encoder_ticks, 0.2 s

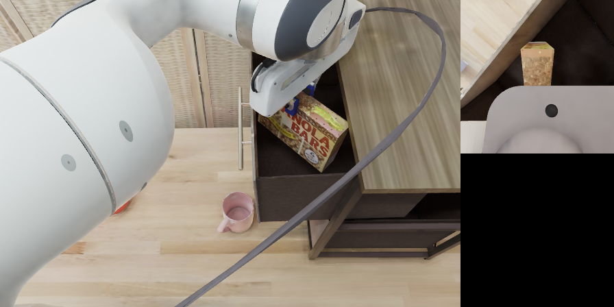R joints -6 -12 -32 -114 -9 103 -35, 371 -338 438, -4 -4 -100, 71 -71 0, 26. Camera -1 -251 889, 51 5 -86, 2 -100 -4
1982,1906,1684,748,1942,3221,1655,26

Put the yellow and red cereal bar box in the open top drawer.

1992,1922,1667,761,1917,3231,1498,24
